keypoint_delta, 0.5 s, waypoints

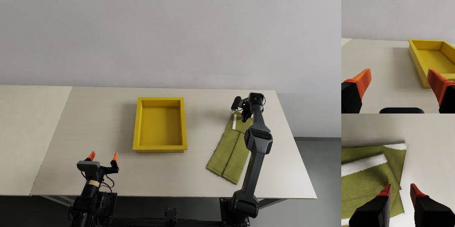R 476 959 660, 15 95 25, 45 -30 84, 35. L -283 823 330, 8 23 97, 100 -7 -6, 100. Camera 996, 1 83 56, 100 -2 0

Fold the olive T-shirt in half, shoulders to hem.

R498499502498502500502498507 L500500500500500500500500500
